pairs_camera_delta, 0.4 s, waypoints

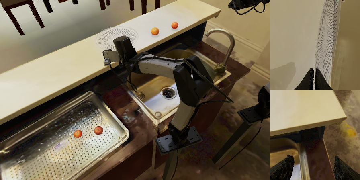R 515 -442 907, -24 -20 95, 94 -30 18, 52. L -68 -204 889, -23 -46 86, -13 -86 -50, 5. Camera 814, -6 -63 -77

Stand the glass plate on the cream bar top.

R: position x=+0 y=+0 z=+0 grip=-1 | L: position x=+7 y=+23 z=+20 rotation rx=-3.7 ry=+3.3 rz=-2.1 grip=+22
